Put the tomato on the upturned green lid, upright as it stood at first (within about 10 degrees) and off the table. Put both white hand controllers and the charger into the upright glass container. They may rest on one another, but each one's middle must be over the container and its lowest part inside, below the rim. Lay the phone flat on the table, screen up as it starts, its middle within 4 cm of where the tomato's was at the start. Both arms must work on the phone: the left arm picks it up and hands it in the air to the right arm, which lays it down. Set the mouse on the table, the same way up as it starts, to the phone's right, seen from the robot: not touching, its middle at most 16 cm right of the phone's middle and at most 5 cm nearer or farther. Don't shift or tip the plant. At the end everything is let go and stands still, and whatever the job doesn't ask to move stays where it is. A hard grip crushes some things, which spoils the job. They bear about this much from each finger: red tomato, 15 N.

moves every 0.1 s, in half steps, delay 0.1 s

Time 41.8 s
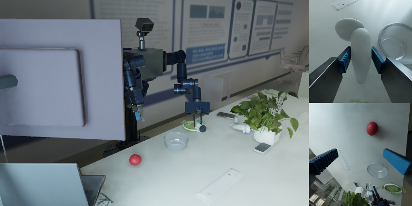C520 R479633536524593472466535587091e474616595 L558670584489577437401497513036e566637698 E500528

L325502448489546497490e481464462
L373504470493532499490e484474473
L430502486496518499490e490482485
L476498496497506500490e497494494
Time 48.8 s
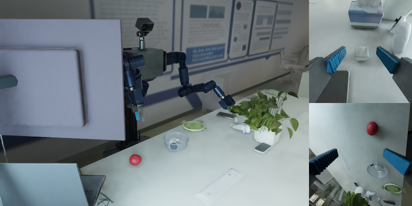C520 R479633536524593472466535587091e474616595 L666684669558570457440501420060e582655754 E500528

L506526494
L506524497
L506524497
L504520496
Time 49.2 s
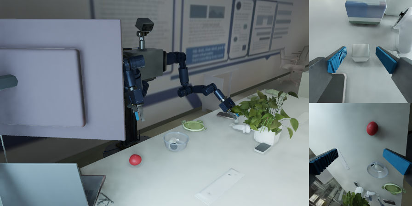C520 R479633536524593472466535587091e474616595 L667689668558570457440501420060e581655754 E500528

L503514497
L503506500499498499460
L500500500499498499460
L500500500499500501477
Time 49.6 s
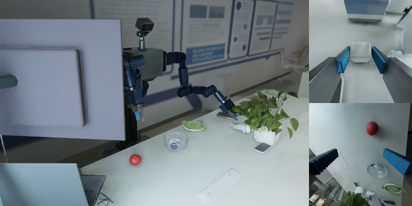C520 R479633536524593472466535587091e474616595 L667691668558569457440501420034e580656753 E500528

L500500500500500503484
L500500500500500500484
L500500500500500500484
L500478500
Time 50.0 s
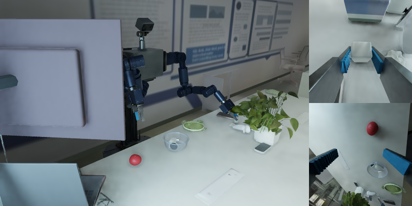C520 R479633536524593472466535587091e474616595 L667691668558569457440500420034e581655753 E500528

L500458500
L489436492503514500490
L478418485503526500490
L461424471504530501490
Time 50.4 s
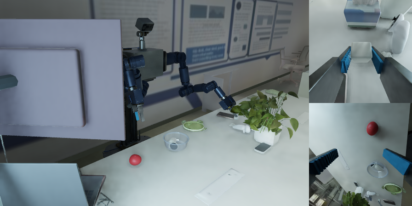C520 R479633536524593472466535587091e474616595 L664679666553570453433501426034e586653754 E500528

L444436460506534503490
L467466477503520500490
L496492496
hold
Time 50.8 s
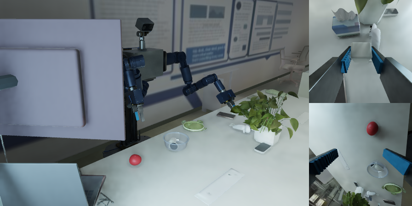C520 R479633536524593472466535587091e474616595 L657670661545571447423502437034e592650753 E500528

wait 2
L488504483500504503490e500500492
L456522436499516507490e495502468
L410536377496530510490e487504441
L361536327493542513490e481500413
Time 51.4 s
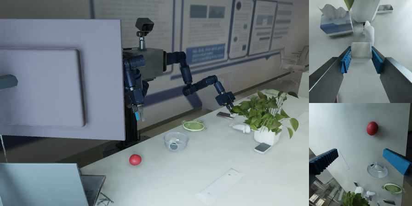C520 R480633536524593472466535587091e474616595 L647676648535573442415498447034e591649746 E500528

L316526299492552514490e477492392
L278508287490560510490e469482379
L253484293487564504490e462470372
L242462316486562500490e458458374
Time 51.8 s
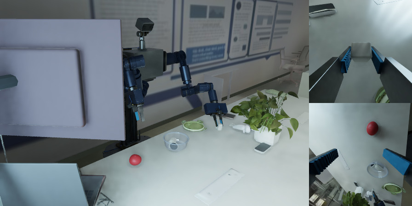C520 R480633536524593472466535587091e474616595 L600679603500570429401490489034e584646722 E500528

L247448348486560495490e457448383
L268442383487554490490e455444399
L309446416487542490490e457446417
L360456446490532490490e468456441
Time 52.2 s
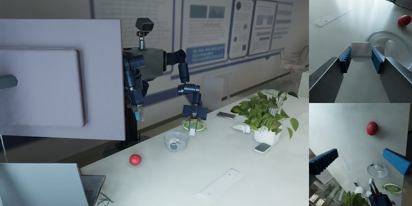C520 R479633536524593472466535587091e474616595 L550668576474564427405496530034e576637701 E500528

L419474472494518494490e481472465
L471488489499506499490e493490487
L496498499
hold
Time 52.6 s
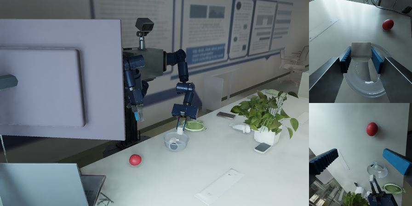C520 R479633536523593472466535587091e474616595 L539665572470563428408500539034e572632695 E500528

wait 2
L503510500
L504522498
L504524498
L503526500
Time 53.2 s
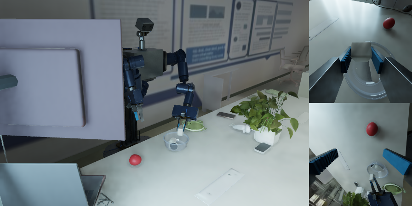C520 R479633536523593472466535587091e474616595 L540668571470563428408500539034e572632695 E500528

L500526500
L500526500
L500526500
L500526500
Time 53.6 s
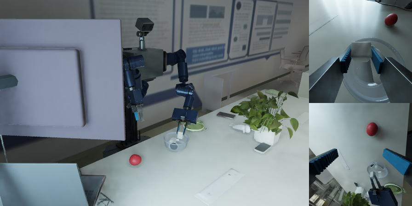C520 R479633536523593472466535587091e474616595 L540674571470563428408500539034e571634696 E500528

L500526500
L500526500
L501526501
L500524500
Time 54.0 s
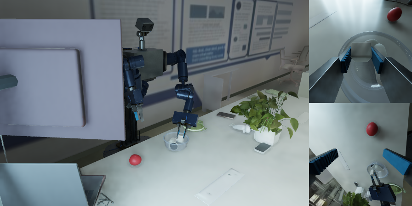C520 R479633536523593472466535587091e474616595 L540680571470563429408500539034e570635696 E500528

L500526500
L500526500
L500526500
L500524500
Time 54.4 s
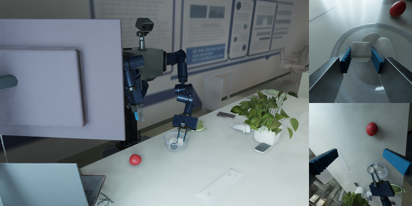C520 R479633536523593472466535587091e474616595 L541686571470563429408500539034e570635697 E500528

L500520500
L500514500
L499506499499500501514
L499502499499500501507
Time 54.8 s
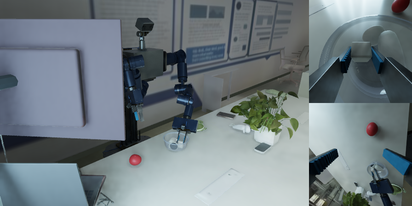C520 R479633536523593472466535587091e474616595 L541689571470563428408500539039e569635697 E500528

hold
hold
hold
hold
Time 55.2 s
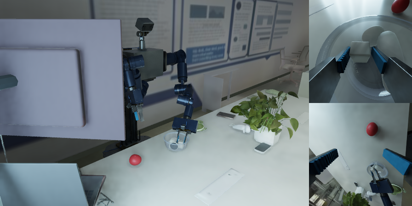C520 R479633536523593472466535587091e474616595 L541689571470563428408500539041e569636697 E500528

hold
L501476501
L500452500
L510426504504486498540
L519404509508474500540
L543412522508470500531
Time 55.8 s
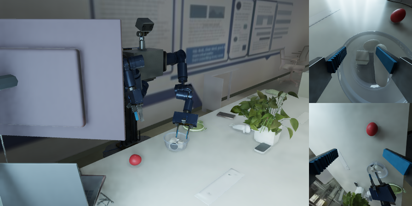C520 R479633536523593472466535587091e474616595 L543674572477565428404498528081e569636697 E500528

L563422529508466500511
L570428534510464498500
L574430535511464500500
L576432536510466501500
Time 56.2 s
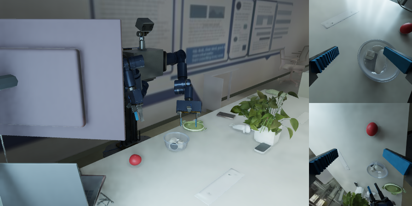C520 R479633536523593472466535587091e474616595 L557658580496571430400496501091e569634696 E500528

L577434538510466501500
L544462520506480500500e519476488
L509490503e517490497
hold
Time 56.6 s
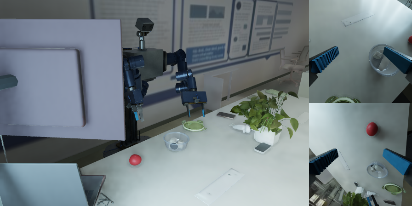C520 R479633536523593472466535587091e474616595 L567649584507574433401496486091e571631693 E500528

hold
hold
L524512506501496501500e507508510
L586550529500486506500e525532540
L659590562499474510500e545560581
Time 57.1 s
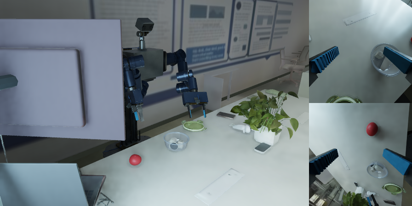C520 R479633536523593472466535587091e474616595 L572652586508574433402495483091e574633697 E500528

L718618604500464508500e554572615
L752618647501460501500e555568637
L758596678501458493500e549554646
L733564685500462486500e539536639
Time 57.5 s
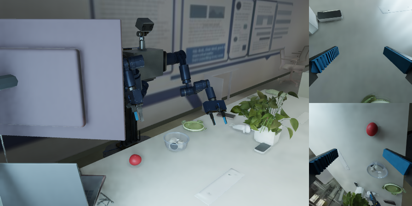C520 R478633536523593472466535588091e474616595 L627677616527573438412492453091e585646723 E500528

L678532661501472484500e527520614
L603512603503484489500e515508569
L538504539500494494500e505502527
L507500507
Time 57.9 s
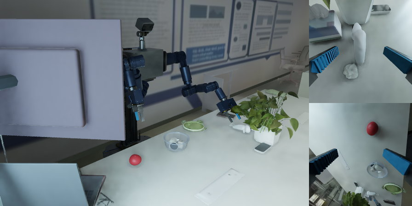C520 R480633536524593472466535587091e474616595 L653681640542571443419500441091e589650741 E500528

hold
hold
hold
L504508493501500501488
L510516484501500501488
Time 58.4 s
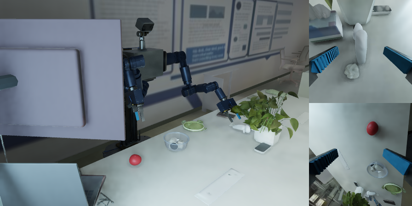C520 R480633536524593472466535587091e474616595 L654682640542571443419500441083e589650741 E500528

L505508489
L507508490499502499487
L511516486499502499488
L507510490
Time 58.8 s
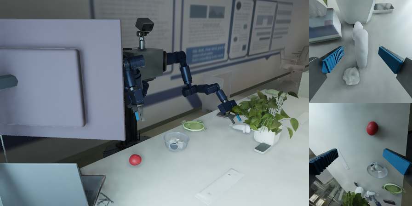C520 R480633536524593472466535587091e474616595 L656685637541571443419500441069e590649740 E500528

L505510489500500500493
L510516484500500500493
L507508490
L507508490
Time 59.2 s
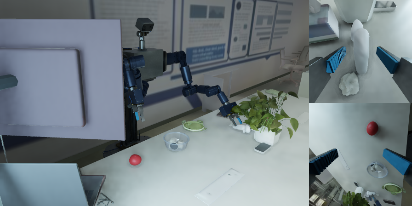C520 R480633536524593472466535587091e474616595 L657688635541571443419500441062e590649738 E500528

L511516486
L507510490
L507510490
L511516486
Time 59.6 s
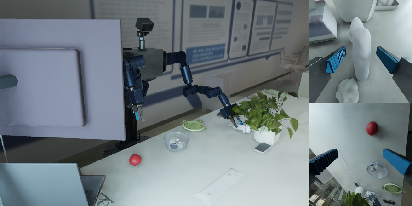C520 R480633536524593472466535587091e474616595 L659691633541571442419500441062e591648736 E500528

L507508490
L504504493
L505508491
L503504494500500500461
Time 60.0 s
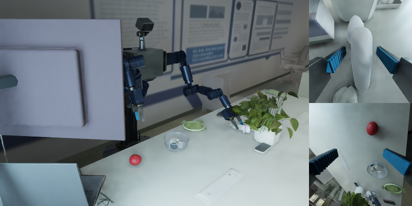C520 R480633536524593472466535587091e474616595 L660693631541571442419499441062e591647734 E500528

L499500499500500500461
L500498500500500500480
L500498500501500499485
L500500500501500499485
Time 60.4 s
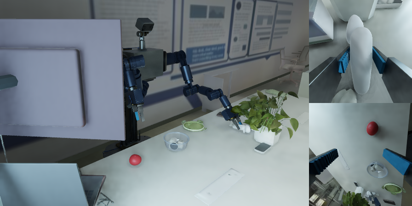C520 R480633536524593472466535587091e474616595 L660693631542571443419500441039e591647734 E500528

L500500500500500500485
L489486512
L476472525
L461458540501504501490
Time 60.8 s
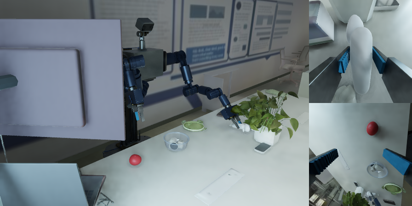C520 R479633536524593472466535587091e474616595 L658689632541570442419500442039e591648736 E500528

L450446552501506501490
L444442518504520501490
L440438479508534500490
L468460481504518499490
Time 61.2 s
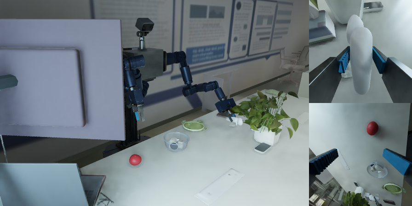C520 R480633536524593472466535587091e474616595 L645677636531573439411501455039e592649742 E500528

L496490496
hold
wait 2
L475504476499508501490e494502492
L402512412493528504490e482504464
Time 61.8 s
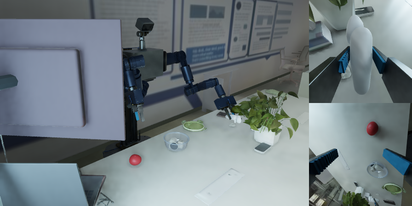C520 R480633536524593472466535587091e474616595 L643676634530573438409501458039e593647737 E500528

L310510343485552507490e465504433
L236492307479568507490e450498408
L186464307473574505490e440490392
L315468395483542503490e463492440
